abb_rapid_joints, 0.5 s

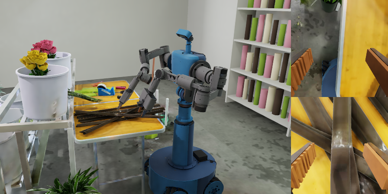R joints -11 112 -45 -132 -84 -77, 513 -73 103, 50 -16 -85, -50 -85 -14, 50. L joints -9 52 -104 -84 75 -71, 443 215 162, 34 -20 -92, 1 -98 21, 55. Camera 949 1675 838, -32 -88 -34, -94 35 0
T_ROB_R: MoveAbsJ [-11.2,112.2,-44.7,-131.9,-83.6,-77.2], vmax, fine, tool0;
T_ROB_R: g_MoveTo 50.3;
T_ROB_L: MoveAbsJ [-8.6,52.0,-104.4,-83.6,74.8,-70.7], vmax, fine, tool0;
T_ROB_L: g_MoveTo 55.4;

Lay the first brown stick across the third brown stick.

T_ROB_R: MoveAbsJ [-10.3,109.5,-48.0,-131.1,-83.8,-77.7], vmax, fine, tool0;
T_ROB_R: g_MoveTo 50.6;
T_ROB_L: g_MoveTo 55.8;
